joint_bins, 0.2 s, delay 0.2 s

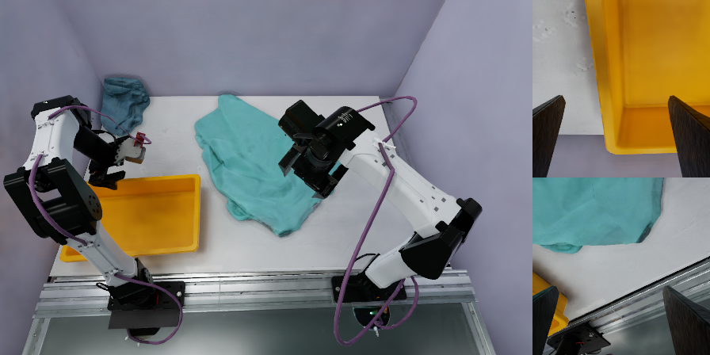R joints 41 88 96 -85 13 81, 223 -114 233, 30 -3 -95, -63 -76 -17, 83. L joints 20 107 95 -85 17 110, 316 402 137, -1 -32 -95, -100 -2 2, 82. Camera -121 -5 853, 50 -3 -86, -3 -100 1

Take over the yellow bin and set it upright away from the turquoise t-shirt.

128 128 128 128 128 128 255 128 128 128 128 128 128 254
